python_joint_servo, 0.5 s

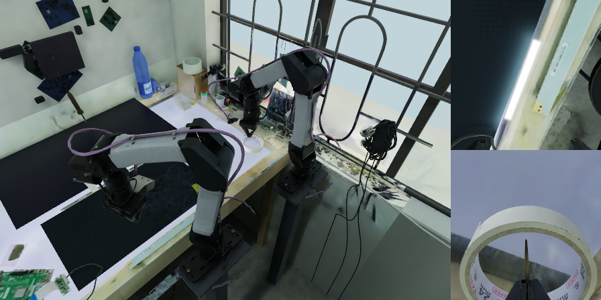R joints -4 96 56 -52 0 -30, 269 -236 61, -2 0 -100, 46 -89 -2, 0. L joints 34 81 64 -73 0 104, 189 351 157, -1 0 -100, -94 -34 1, 39. Camera -330 493 856, 52 -51 -69, -70 -72 0
right.servo_j([-0.064, 1.683, 0.986, -0.899, -0.001, -0.532])
right.gripper.move(0.000)
left.servo_j([0.595, 1.420, 1.123, -1.281, -0.006, 1.819])
left.gripper.move(0.039)

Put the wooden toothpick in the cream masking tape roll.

right.servo_j([-0.100, 1.627, 0.903, -0.851, -0.002, -0.545])
